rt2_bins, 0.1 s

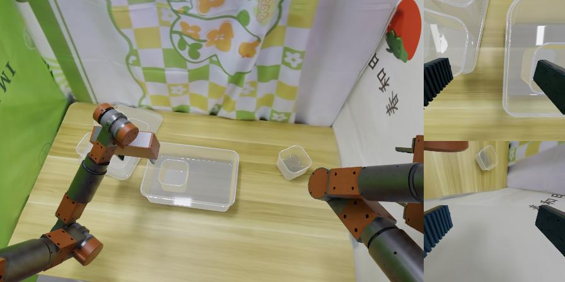R 383 -363 378, 56 0 -83, 83 0 56, 88. L 497 249 113, 17 -1 -98, -2 -100 1, 88. Camera 67 -24 953, 52 6 -85, 12 -99 0

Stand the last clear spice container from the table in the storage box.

0 128 128 128 128 128 128 0 128 137 134 129 138 129 0
